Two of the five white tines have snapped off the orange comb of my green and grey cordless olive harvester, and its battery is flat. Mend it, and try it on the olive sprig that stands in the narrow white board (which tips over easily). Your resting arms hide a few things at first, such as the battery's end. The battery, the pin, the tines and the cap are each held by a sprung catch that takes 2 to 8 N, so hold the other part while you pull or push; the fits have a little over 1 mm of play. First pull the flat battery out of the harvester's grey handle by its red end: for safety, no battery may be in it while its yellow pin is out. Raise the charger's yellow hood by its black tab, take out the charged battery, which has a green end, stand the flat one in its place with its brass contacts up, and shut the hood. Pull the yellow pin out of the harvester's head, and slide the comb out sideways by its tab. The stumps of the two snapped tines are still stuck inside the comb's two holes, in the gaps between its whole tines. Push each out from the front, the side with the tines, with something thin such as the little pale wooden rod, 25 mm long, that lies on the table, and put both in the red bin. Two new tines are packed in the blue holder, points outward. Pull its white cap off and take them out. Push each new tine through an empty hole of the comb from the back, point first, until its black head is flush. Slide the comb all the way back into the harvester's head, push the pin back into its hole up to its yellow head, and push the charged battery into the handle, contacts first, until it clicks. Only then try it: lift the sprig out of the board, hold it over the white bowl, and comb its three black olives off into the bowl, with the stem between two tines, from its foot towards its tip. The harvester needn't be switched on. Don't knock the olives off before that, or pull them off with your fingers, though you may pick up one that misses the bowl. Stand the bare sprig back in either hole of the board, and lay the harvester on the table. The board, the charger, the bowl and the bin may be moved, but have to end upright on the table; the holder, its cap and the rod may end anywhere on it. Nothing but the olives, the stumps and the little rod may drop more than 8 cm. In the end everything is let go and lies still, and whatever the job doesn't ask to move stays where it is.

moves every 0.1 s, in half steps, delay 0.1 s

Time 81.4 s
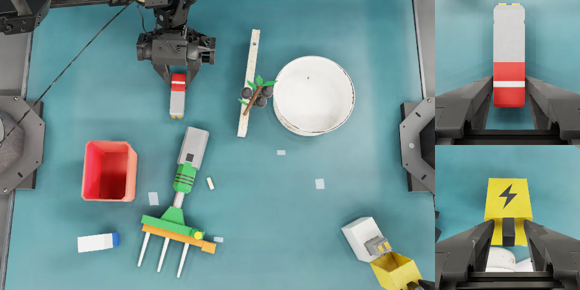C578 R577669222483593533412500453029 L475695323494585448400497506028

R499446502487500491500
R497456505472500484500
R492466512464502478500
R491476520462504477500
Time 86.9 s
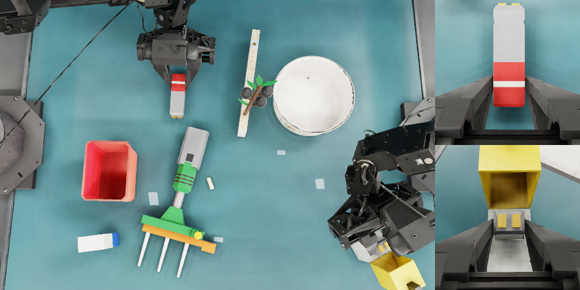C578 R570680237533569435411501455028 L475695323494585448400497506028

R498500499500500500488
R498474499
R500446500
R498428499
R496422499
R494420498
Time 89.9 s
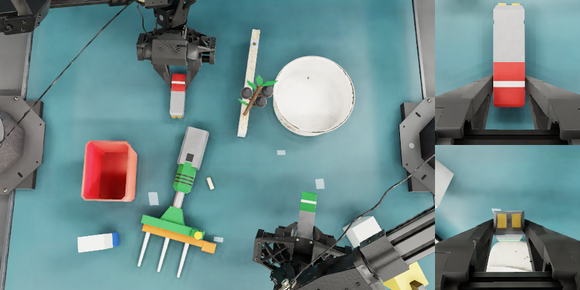C578 R534684247526587543404518523028 L475695323494585448400497506028

R458534508539512514490
R469518503524508511490
R473514501521506512490
R473516501521506512490
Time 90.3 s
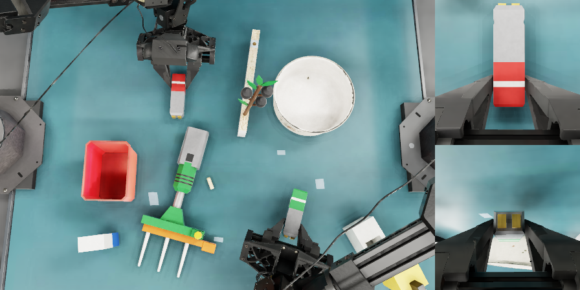C578 R530691249526578557405509531028 L475695323494585448400497506028

R476518503521506512490
R480508501515504510490
R484502499506502509490
R487502498501500506490
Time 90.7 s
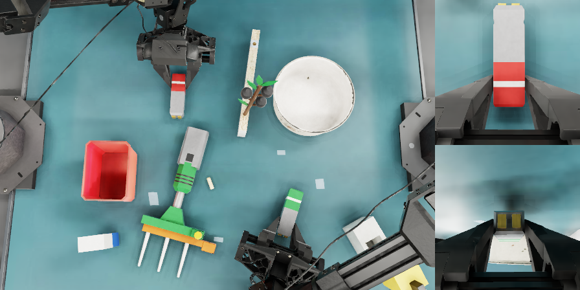C578 R529695250526573564406503534028 L475695323494585448400497506028

R485502497500500507490
R485504497498500506490
R485504497498500506490
R485504497498500506490
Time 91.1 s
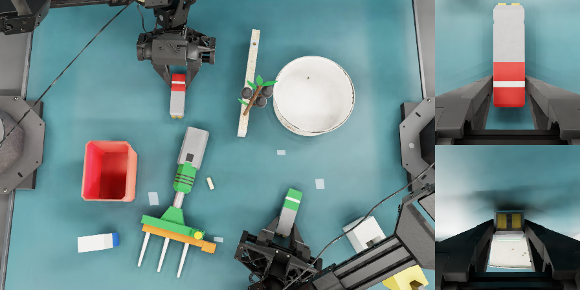C578 R529698250526572564406503535028 L475695323494585448400497506028

R487502498498500506490
R488502497498500506490
R487500498498500506490
R487502498497500505490
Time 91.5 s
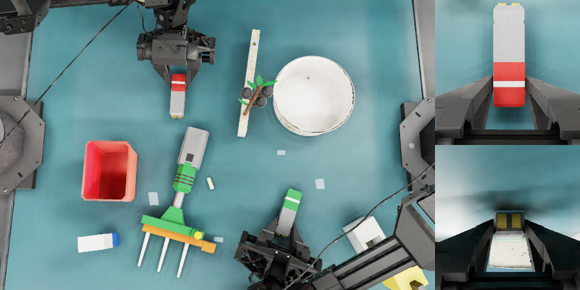C578 R529698250525572565406502535028 L475695323494585448400497506028

R487502498497500505490
R487502498497500505490
R487500498497500505490
R487500498497500505490
R487500498497500505490
R485500497497500508490
R487500498498500506490
R487500498497500505490
R487500498497500505490
R487502498
R487500498497500505490
R487500498497500505520 L483480482498490506490
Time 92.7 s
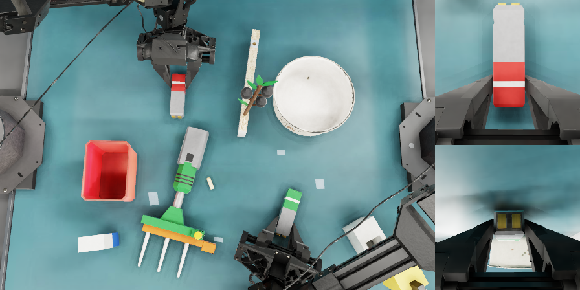C578 R529698250525572565406502535028 L475695323494585448400497506028

R487500498497500505520 L467460466497482512490
R486496500497500505514 L467456463495482511490
R488492499 L468456452497488508490
R490492500 L468458440499492504490
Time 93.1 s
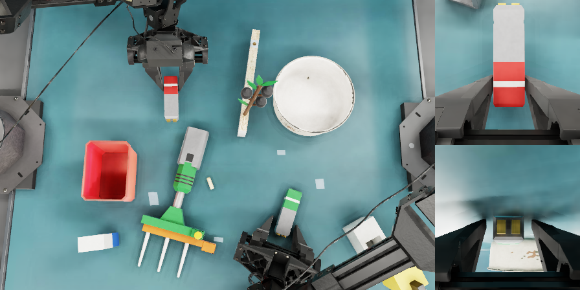C578 R528699249524573564406501534046 L470689318495584446401491495028

R493492500 L466456429
R491480489 L483468418503500492490
R486466478 L494482412503502485490
R487458469 L504490408502504482490
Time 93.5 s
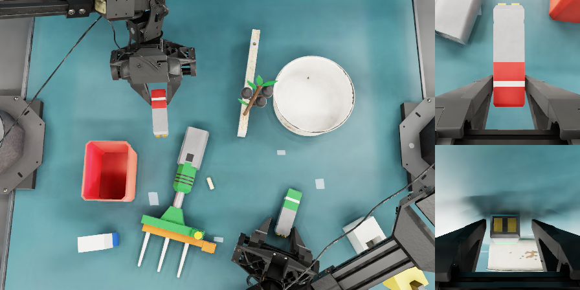C578 R526697248524573564406500535046 L466682306499585448400495493028

R491470477 L504496437502502489490
R492472480496488499500 L504498437498498489490
R489470481492478497500 L505496428492492487490
R483462479488472499500 L509494415490490483490
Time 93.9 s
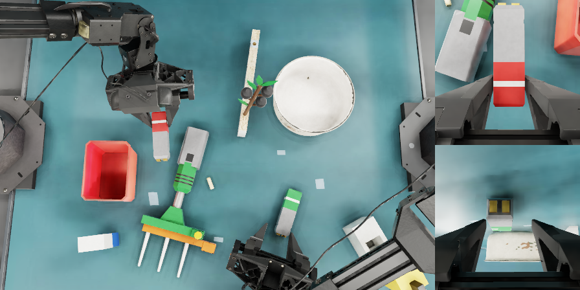C578 R524693245522574563405503530046 L468681295508585448400504492028

R485464483491480503500 L506496437492494490490
R480460487491480503500 L521500444489494495490
R477458492490476500500 L538500444483490496490
R471452493487472501500 L549502434481486497490
